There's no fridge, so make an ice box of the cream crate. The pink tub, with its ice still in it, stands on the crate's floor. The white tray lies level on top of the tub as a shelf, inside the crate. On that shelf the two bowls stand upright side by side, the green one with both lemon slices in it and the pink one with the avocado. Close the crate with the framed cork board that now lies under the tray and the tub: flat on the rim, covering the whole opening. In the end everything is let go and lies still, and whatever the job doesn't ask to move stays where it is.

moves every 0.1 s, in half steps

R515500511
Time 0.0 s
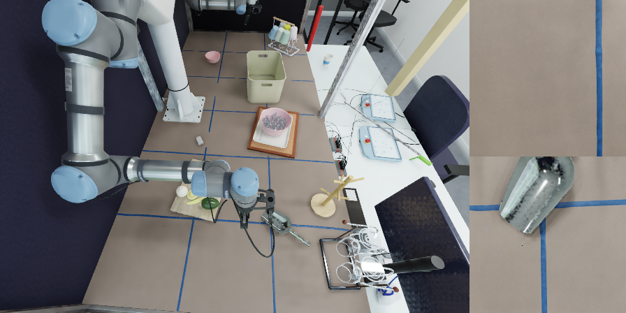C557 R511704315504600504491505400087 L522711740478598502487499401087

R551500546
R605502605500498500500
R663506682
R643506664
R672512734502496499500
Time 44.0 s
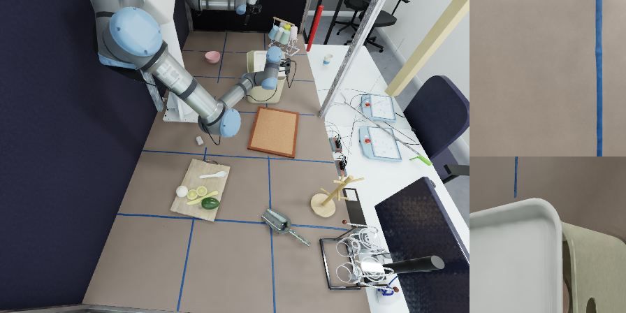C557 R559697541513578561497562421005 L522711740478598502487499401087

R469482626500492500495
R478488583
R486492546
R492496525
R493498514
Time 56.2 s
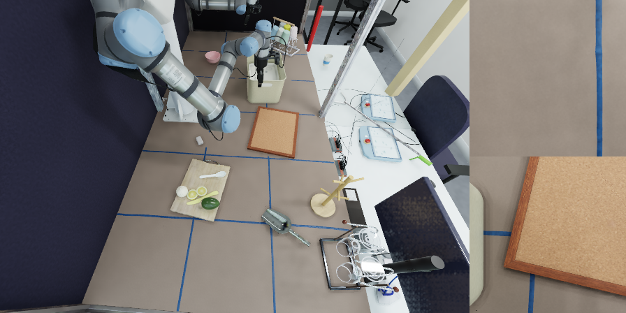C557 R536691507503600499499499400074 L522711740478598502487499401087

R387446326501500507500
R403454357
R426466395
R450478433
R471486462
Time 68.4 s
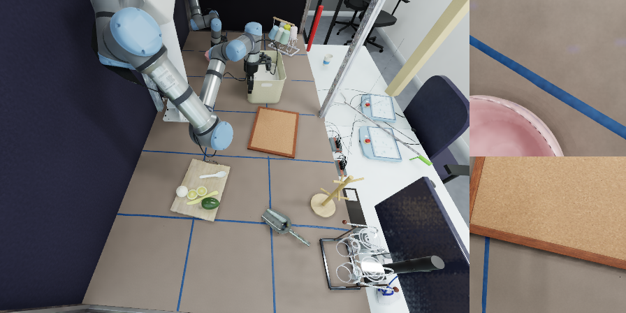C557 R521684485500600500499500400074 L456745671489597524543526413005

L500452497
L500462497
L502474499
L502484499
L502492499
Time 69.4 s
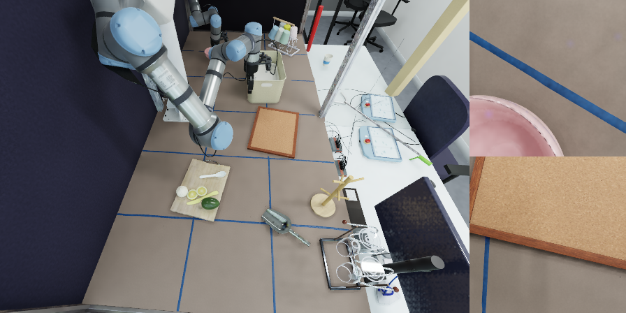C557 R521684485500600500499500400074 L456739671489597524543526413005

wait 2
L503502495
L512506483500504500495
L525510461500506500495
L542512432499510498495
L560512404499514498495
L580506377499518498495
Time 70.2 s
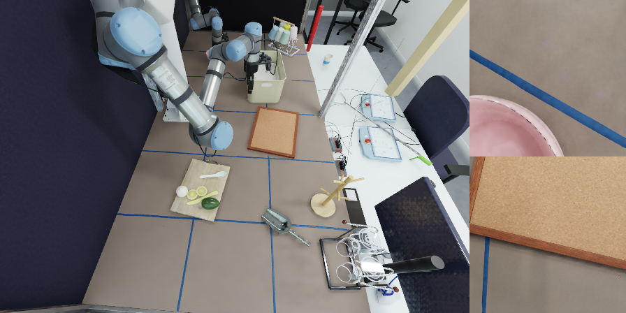C557 R521684485500600500499500400074 L461741665490597524539526412005

L598496355497522500495
L614480336498524501495
L626460323498526501495
L634436314500528500495
L640410312500530500495
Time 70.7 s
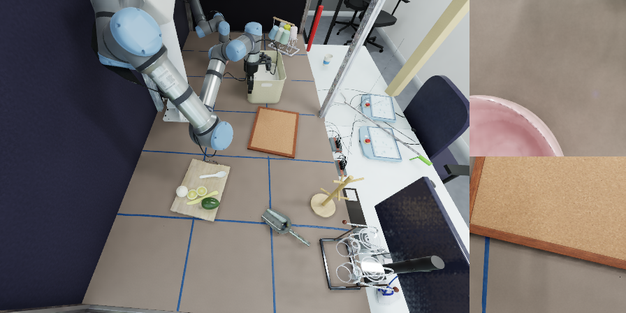C557 R521684485500600500499500400074 L477738640493597525528526408005

L643386315499530498495
L610404360499522498495
L605386367500522500495
L600372376500522500495
L600350376500524500495
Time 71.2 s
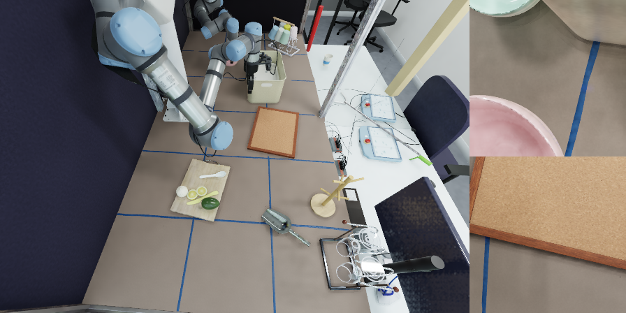C557 R521684485500600500499500400074 L495722618496597526516526405005

L595336380500526500495
L586330390500524500495
L573336406500522500495
L557350424500518500495
L544374443500516500495
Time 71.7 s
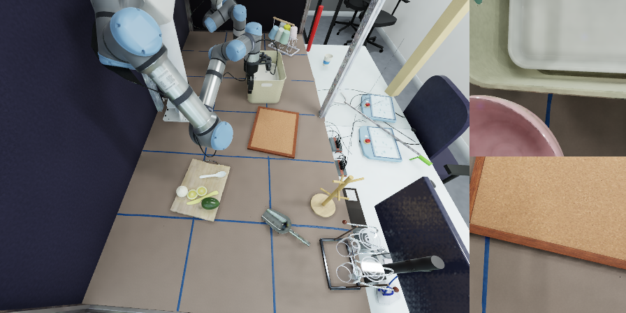C557 R521684485500600500499500400074 L507698602499596526504526404005

L529406460500512500495
L518438475500508500495
L511464485
L508480491
L506488495
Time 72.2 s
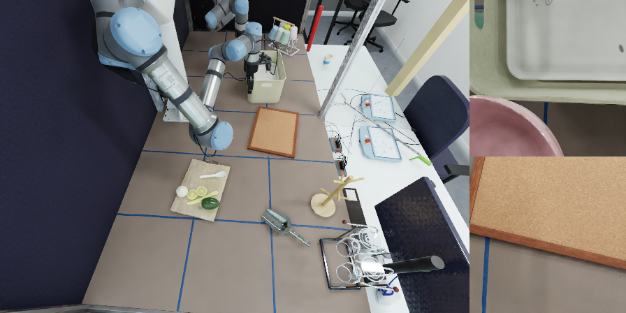C557 R521684485500600500499500400074 L510689598500596527500527404005

L505494496
L503496497
L502498499
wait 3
L521502491500504500495
L570508471498516501495
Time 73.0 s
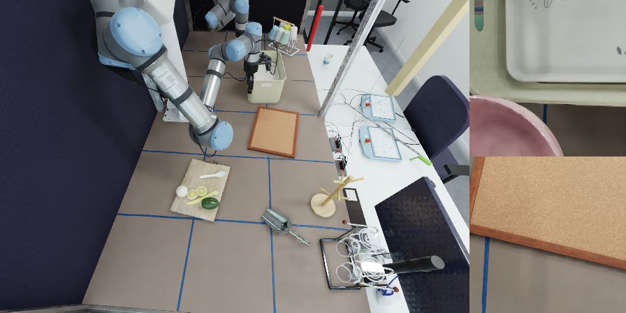C557 R521684485500600500499500400074 L511689598500596526500526404005

L633510445498530501495
L692508427498544501495
L716504423500550500495
L694498436500544500495
L641496457500532500495
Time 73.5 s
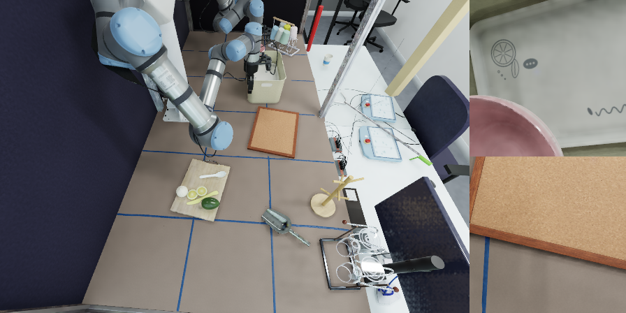C557 R521684485500600500499500400074 L536690588505597525480526405005

L588496474500520500495
L545498486500510500495
L521498493
L510500497
hold
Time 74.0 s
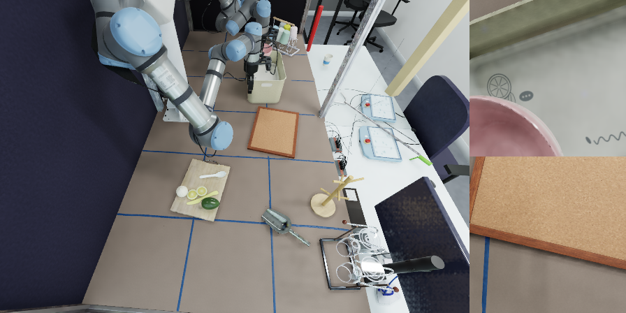C557 R521684485500600500499500400074 L544689586507597525474526407005

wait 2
L496500501
L496500501
L496500501
L496500501
L497502503
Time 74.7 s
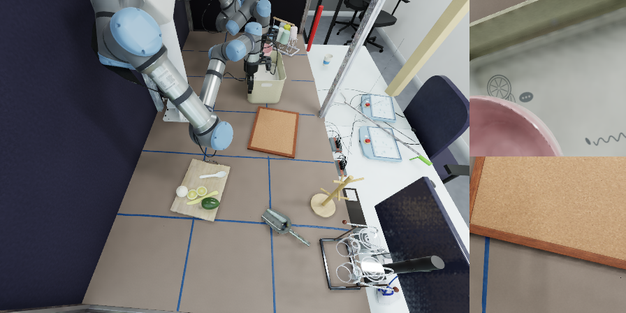C557 R521684485500600500499500400074 L544689586507597525474526407005

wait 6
L502512499
L502524499
L502534499
L500538500
L500542500
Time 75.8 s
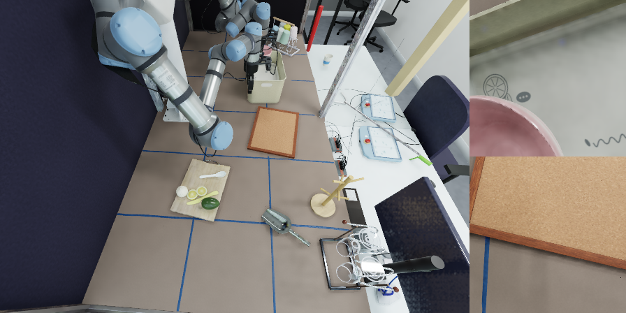C557 R521684485500600500499500400074 L544693586507597525474526407005

L500544500
L500546500
L500544500
L500544500
L500546500
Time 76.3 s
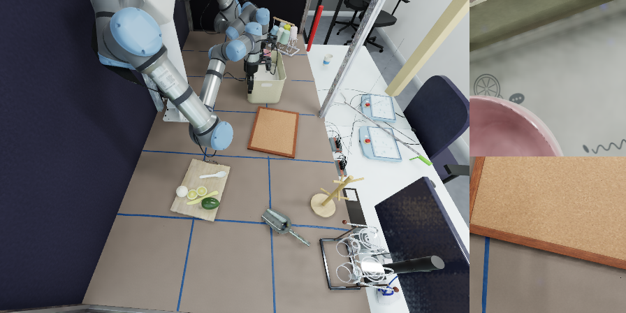C557 R521684485500600500499500400074 L544699586507597525474526407005

L501548502
L501544502
L501546502
L500546500
L500546500
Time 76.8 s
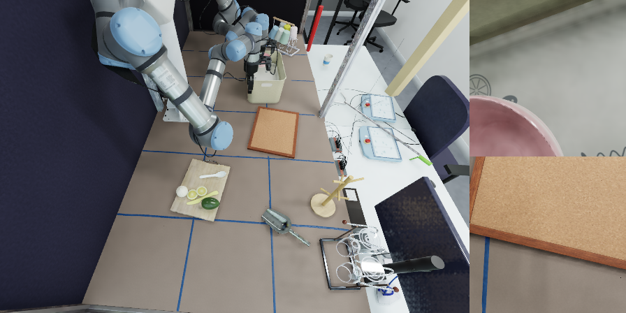C557 R521684485500600500499500400074 L544706586507597525474526407005

L500544500
L500542500
L500538500
L500536500
L500532500
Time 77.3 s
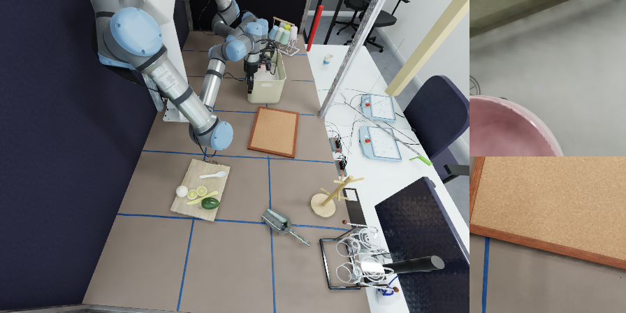C557 R521684485500600500499500400074 L544712586507597525474526407005

L501530502
L501526502
L501522502
L500520500
L500518500
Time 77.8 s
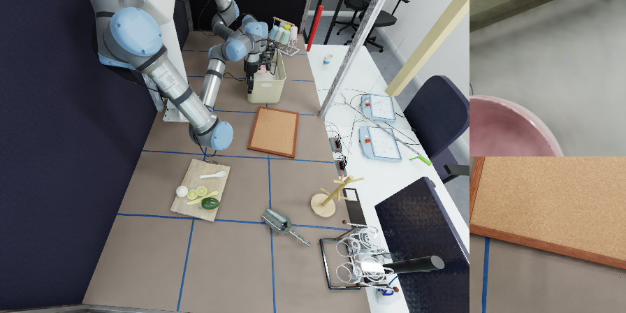C557 R521684485500600500499500400074 L544716586507597525474526407005

L500516500
L500516500
L500514500
L500514500
L501512502
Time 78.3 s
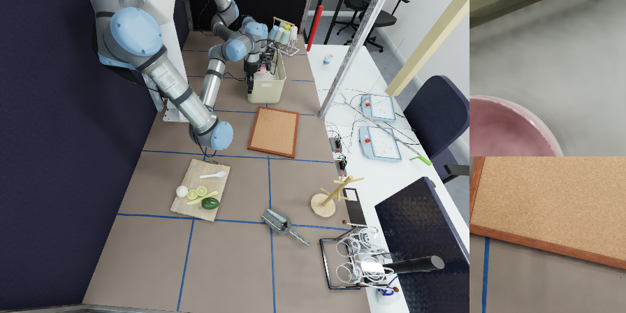C557 R521684485500600500499500400074 L544718586507597525474526407005

L501512502
L501510502
L500510500
L500510500
L500510500
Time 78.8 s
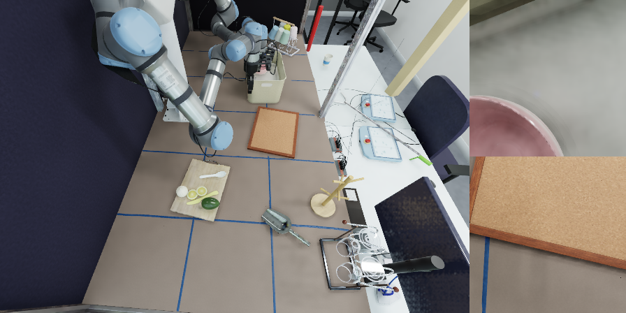C557 R521684485500600500499500400074 L544720586507597525474526407005

L500508500
L500508500
L500508500
L501508502
L501510502
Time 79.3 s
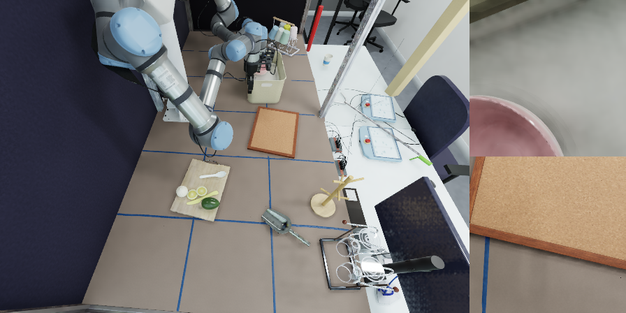C557 R521684485500600500499500400074 L544721586507597525474526407005

L501508502
L500506500
hold
hold
hold
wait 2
